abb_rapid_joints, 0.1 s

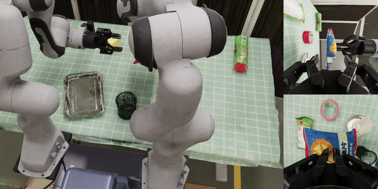R joints 11 -7 8 -137 1 130 52, 452 -95 242, 0 0 -100, -98 -19 0, 12. L joints 2 21 5 -139 -88 87 25, 444 43 209, 6 -100 1, 0 1 100, 70. Camera -462 -258 1155, 56 13 -82, 21 -98 0
T_ROB_R: MoveAbsJ [10.5,-7.1,8.4,-137.1,1.3,130.1,51.7], vmax, fine, tool0;
T_ROB_R: g_MoveTo 12.4;
T_ROB_L: MoveAbsJ [1.7,20.7,4.8,-139.0,-88.3,87.3,24.9], vmax, fine, tool0;
T_ROB_L: g_MoveTo 70.0;

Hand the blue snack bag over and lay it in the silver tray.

T_ROB_L: MoveAbsJ [0.6,20.8,3.9,-138.9,-89.7,88.4,24.9], vmax, fine, tool0;
T_ROB_L: g_MoveTo 69.8;
